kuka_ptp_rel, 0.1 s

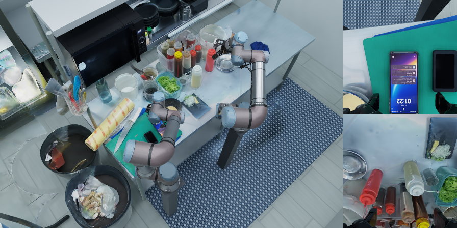R joints 46 -127 112 -95 -70 -41, 377 -405 409, 48 2 -88, -1 100 2, 88. L joints 40 -98 126 -118 -90 -43, 346 141 134, 0 0 -100, 12 99 0, 88. Camera -480 718 1904, 40 -33 -86, -64 -77 0

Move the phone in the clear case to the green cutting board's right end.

L: PTP_REL {A1 -0.05, A2 0.04, A3 0.04, A4 -0.08, A5 0.00, A6 -0.05}
